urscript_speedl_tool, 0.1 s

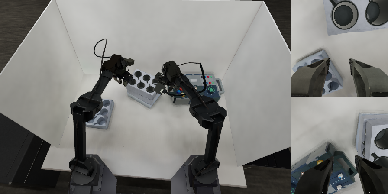R 108 798 549, 0 100 2, -83 -1 55, 36. L -158 805 596, 0 100 -1, 83 -1 -56, 36. Camera 1030, -2 85 53, 100 2 0

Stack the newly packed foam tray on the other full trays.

speedl(in_tool([0.000, 0.000, 0.000, 0.00, 0.00, 0.00]), a=5) # right
rq_move(120) # right
speedl(in_tool([0.000, -0.004, 0.001, 0.00, 0.00, 0.00]), a=5) # left
rq_move(119) # left
